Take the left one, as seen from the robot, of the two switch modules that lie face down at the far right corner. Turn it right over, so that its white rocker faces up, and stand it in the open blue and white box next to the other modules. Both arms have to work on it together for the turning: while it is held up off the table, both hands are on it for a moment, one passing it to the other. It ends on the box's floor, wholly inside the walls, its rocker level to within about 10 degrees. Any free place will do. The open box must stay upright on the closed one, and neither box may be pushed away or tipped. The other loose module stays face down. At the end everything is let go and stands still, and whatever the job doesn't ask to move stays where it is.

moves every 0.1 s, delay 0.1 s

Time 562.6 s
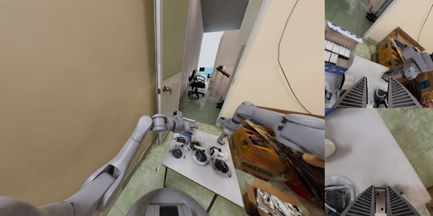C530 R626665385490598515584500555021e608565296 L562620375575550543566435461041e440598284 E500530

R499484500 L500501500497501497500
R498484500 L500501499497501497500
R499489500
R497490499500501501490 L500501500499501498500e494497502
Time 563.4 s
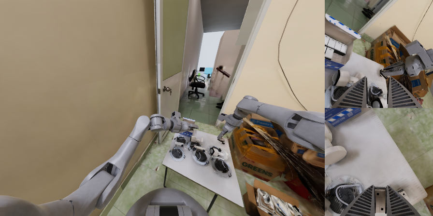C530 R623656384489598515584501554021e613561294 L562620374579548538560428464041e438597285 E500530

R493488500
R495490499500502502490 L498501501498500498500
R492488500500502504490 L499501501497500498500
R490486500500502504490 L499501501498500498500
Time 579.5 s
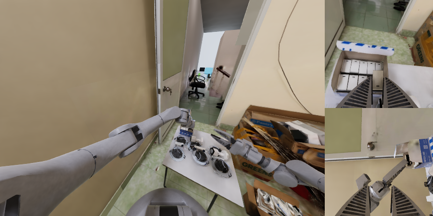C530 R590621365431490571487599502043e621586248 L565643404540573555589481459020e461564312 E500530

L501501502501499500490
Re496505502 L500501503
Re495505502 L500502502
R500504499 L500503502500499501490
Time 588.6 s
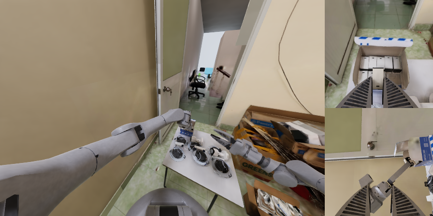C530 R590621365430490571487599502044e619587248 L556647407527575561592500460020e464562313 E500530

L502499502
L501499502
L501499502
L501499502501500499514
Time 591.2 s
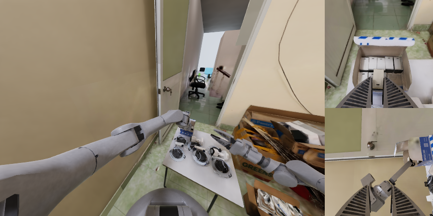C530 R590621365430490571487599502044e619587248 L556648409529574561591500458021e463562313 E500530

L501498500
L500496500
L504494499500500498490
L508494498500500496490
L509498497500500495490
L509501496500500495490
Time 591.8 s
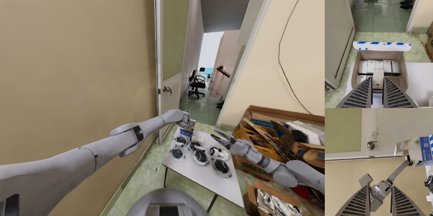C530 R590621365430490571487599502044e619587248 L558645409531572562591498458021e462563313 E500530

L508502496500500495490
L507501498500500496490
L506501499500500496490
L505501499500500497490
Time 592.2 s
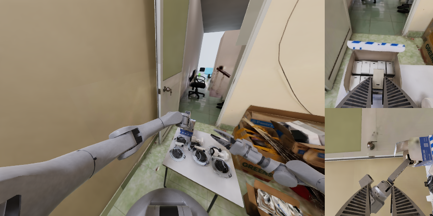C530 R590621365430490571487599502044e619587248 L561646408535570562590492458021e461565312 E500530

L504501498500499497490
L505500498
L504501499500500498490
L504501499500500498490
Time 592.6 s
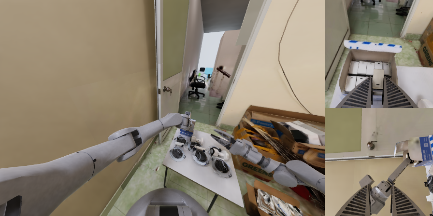C530 R590621365430490571487599502044e619587248 L563646407537569563590489458021e460567311 E500530

L504501499500500497490
L504501499
L503501499
L504501499500500498490
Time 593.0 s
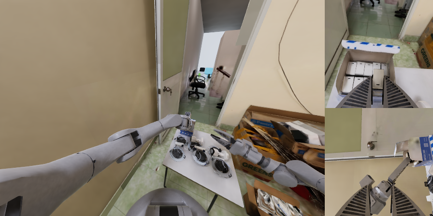C530 R590621365430490571487599502044e619587248 L564646407539567563590487458021e460568311 E500530

L504501498
L504501498
L503501499500500498490
L503501499
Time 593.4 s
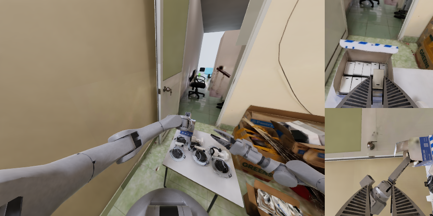C530 R590621365430490571487599502044e619587248 L565646407540567563590486458021e460568310 E500530

L502502499
L502501499
L503501498
L504502498
L504502498
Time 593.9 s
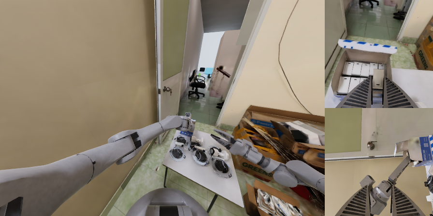C530 R590621365430490571487599502044e619587248 L566646407541566563589485458021e460569310 E500530

L503501498
L502501498
L502501499
L501501499
L502501499
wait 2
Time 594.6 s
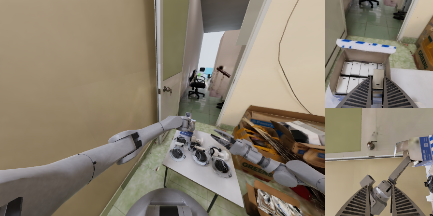C530 R590621365430490571487599502044e619587248 L567646406541566563589485458021e460569310 E500530

hold
hold
L499504499500499499490
L499506498500498499490
L498508498
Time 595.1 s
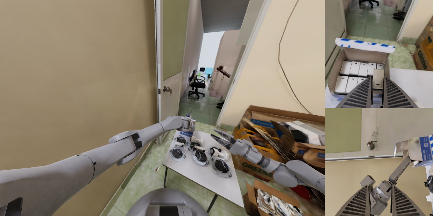C530 R590621365430490571487599502044e619587248 L567647406541566563590484459021e461570310 E500530

L498508499
L499506499
L499506500498500501490
L500506501497500501490
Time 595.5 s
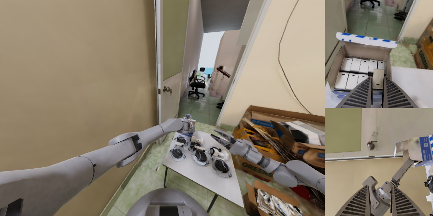C530 R590621365430490571487599502044e619587248 L566649406540566564590484460021e461571309 E500530

L501505500497501501490
L502504500497501501490
L501504500
L502502499498501500490
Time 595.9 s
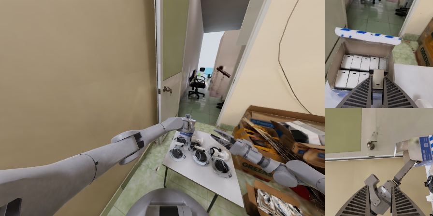C530 R590621365430490571487599502044e619587248 L566651406539569561590484460021e463568310 E500530

L501503499498501501490
L500503500
L501503499498500500490
L501503499
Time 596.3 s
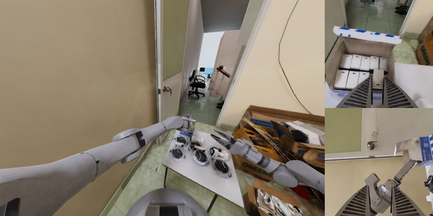C530 R590621365430490571487599502044e619587248 L566653406539570560590484460021e465567310 E500530

L502503499498501501490
L502502499
L501502499498501500490
L501503499
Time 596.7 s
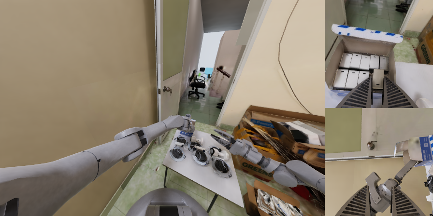C530 R590621365430490571487599502044e619587248 L566653406539571559590484459021e467565310 E500530

L500503499498500501490
L501503499
L501503499498500501490
L501503499
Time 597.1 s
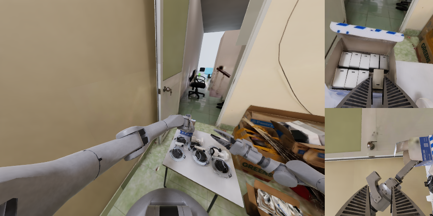C530 R590621365430490571487599502044e619587248 L567654407538572558590484460021e468564311 E500530

L501502498
L500502498
L500502498
L500502498
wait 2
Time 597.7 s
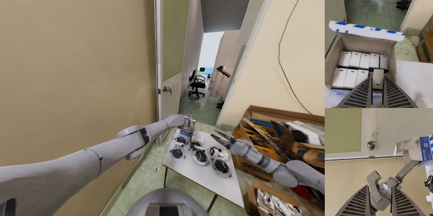C530 R590621365430490571487599502044e619587248 L567655407538573557590484460021e469563311 E500530

hold
hold
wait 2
L500500501500500500514
L500500501500500500505
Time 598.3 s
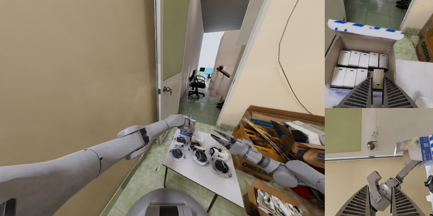C530 R590621365430490571487599502044e619587248 L567655406538573557590484460022e469563311 E500530

hold
hold
hold
hold
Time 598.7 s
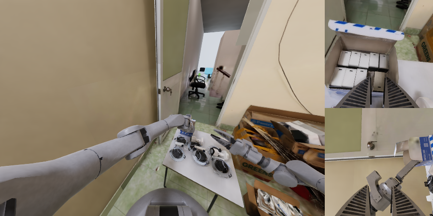C530 R590621365430490571487599502044e619587248 L567655406538573557590484460026e469563311 E500530

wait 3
L499495499
L499490498
L496488498
L494489496
L493489496
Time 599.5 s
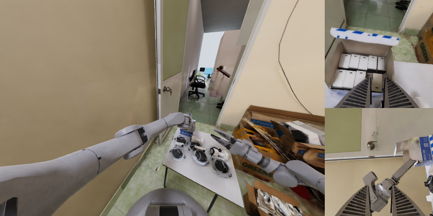C530 R590621365430490571487599502044e619587248 L567650405538573557590484459026e466564311 E500530

L493489496
L493489495
L494491496
L494492496499500500507
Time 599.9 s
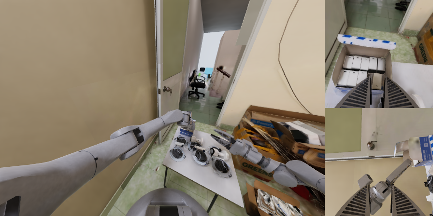C530 R590621365430490571487599502044e619587248 L565645403538573557590484459026e462565312 E500530

L494490496499500500507
L494489496
L494489495
L494489495
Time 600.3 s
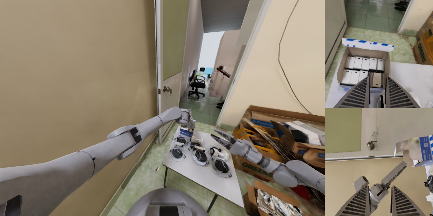C530 R590621365430490571487599502044e619587248 L564640401538573556590484459031e458566312 E500530

L494489496
L493489496
L495493497
L497499499
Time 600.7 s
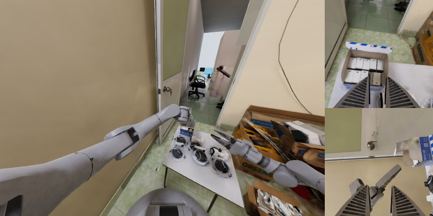C530 R590621365430490571487599502044e619587248 L562635399539573556590484459031e456567312 E500530

L498501500
L497501501
L497501501
L498501501
L498501501
L498501500
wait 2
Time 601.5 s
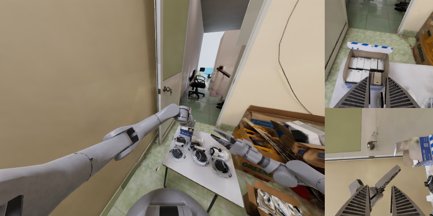C530 R590621365430490571487599502044e619587248 L561635399538573556590484459031e455567311 E500530

hold
hold
hold
hold
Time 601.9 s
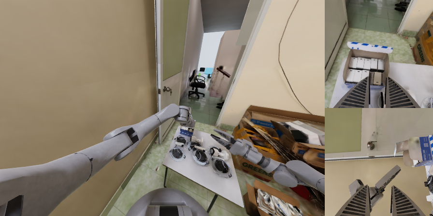C530 R590621365430490571487599502044e619587248 L561635399538573556590484460031e455567311 E500530

hold
hold
hold
hold
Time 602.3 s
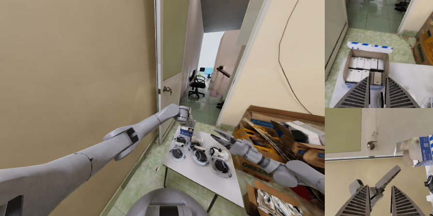C530 R590621365430490571487599502044e619587248 L561635399538573556590484460031e455567311 E500530

hold
hold
hold
hold
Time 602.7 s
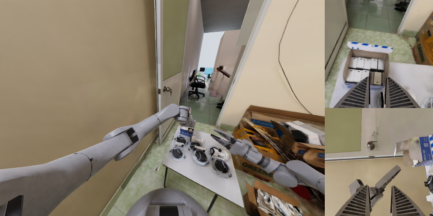C530 R590621365430490571487599502044e619587248 L561635399538573556590484460031e455567311 E500530

done
